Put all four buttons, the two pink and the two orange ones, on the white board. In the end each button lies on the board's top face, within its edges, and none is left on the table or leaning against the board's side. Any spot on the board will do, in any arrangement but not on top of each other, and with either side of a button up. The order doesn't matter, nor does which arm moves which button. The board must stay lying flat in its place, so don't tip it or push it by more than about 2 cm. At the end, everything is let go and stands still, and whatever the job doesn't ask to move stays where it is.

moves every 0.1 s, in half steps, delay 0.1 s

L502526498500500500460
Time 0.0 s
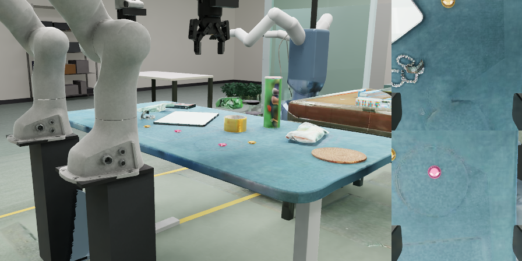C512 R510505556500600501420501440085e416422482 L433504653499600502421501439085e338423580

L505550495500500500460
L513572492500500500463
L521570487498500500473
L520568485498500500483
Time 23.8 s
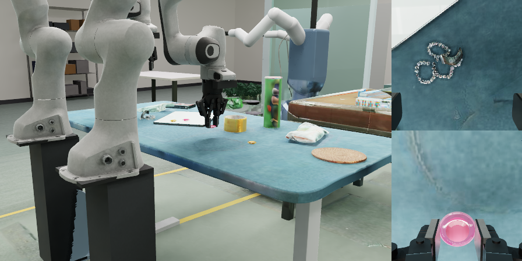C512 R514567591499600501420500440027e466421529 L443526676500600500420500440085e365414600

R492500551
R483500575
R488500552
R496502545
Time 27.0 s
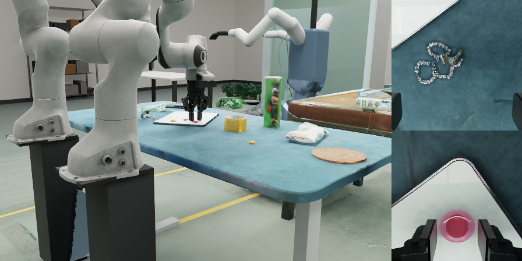C512 R501573649499600500420499440038e471441559 L443526676500600500420500440085e365414600

R504502501
R504502501
hold
hold
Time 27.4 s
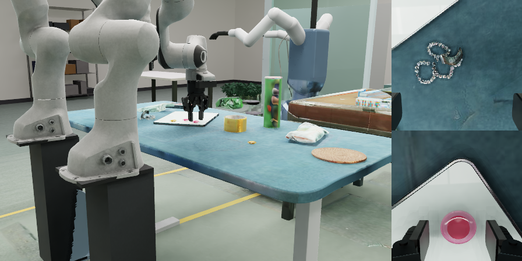C512 R501574650500600500420500440045e471441559 L443526676500600500420500440085e365414600

hold
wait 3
R501486480
R505470461
R512468436
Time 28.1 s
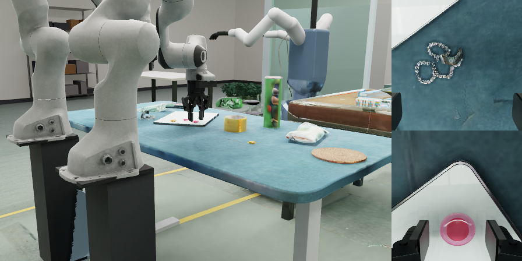C512 R501573648500600500420500440045e471440558 L443526676500600500420500440085e365414600

R513478430
R513492428
R507496457
R509492457
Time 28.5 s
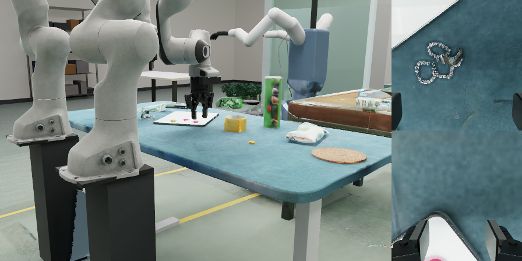C512 R505569634500600500420500440045e470433550 L443526676500600500420500440085e365414600

R514494448
R523494427
R514494452
R511498460
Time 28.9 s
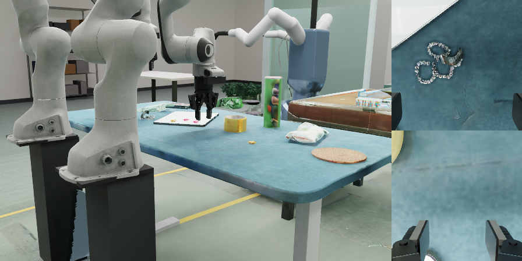C512 R509567623500600500420500440045e469429544 L443526676500600500420500440085e365414600

R516498452
R529496428
R520496451
R515498462
